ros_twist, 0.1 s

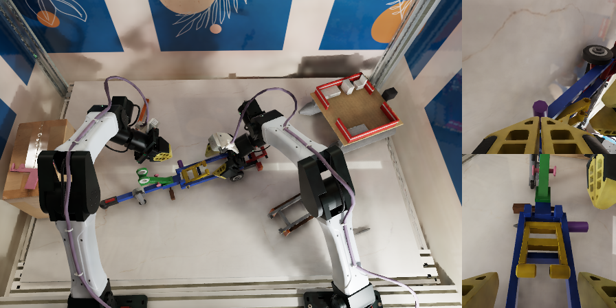R 380 34 80, -30 84 -45, 94 34 1, 58. L 422 166 65, -5 -73 -69, 24 -67 70, 0. Camera -37 -10 905, 48 -1 -88, -2 -100 0

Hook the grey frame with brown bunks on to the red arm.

right_twist: {linear: {x: 0.000, y: 0.000, z: 0.000}, angular: {x: 0.00, y: 0.00, z: 0.00}}
right_gripper: {position: 0.057}
left_twist: {linear: {x: 0.000, y: 0.000, z: 0.000}, angular: {x: 0.00, y: 0.00, z: 0.00}}
left_gripper: {position: 0.000}
